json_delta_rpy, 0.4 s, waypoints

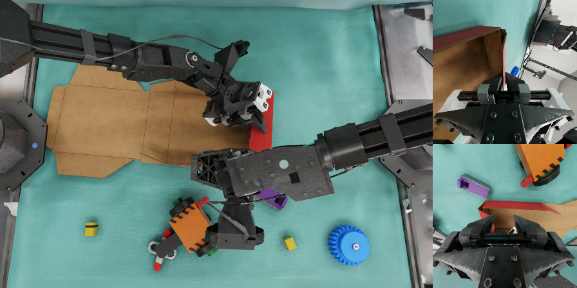R -62 -37 106, 17 -1 -99, 5 100 -1, 51. L 29 -97 78, -37 -72 -59, -3 -62 78, 3. Camera -140 10 680, 21 -2 -98, -1 -100 2

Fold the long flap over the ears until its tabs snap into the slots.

{"right": {"position": {"x": 8.5, "y": -29.5, "z": 10.0}, "rotation": {"roll": 0.3, "pitch": 0.0, "yaw": 0.4}, "grip": 1.00}, "left": {"position": {"x": 3.1, "y": 0.0, "z": -7.3}, "rotation": {"roll": 0.8, "pitch": 0.3, "yaw": 0.3}, "grip": 0.00}}
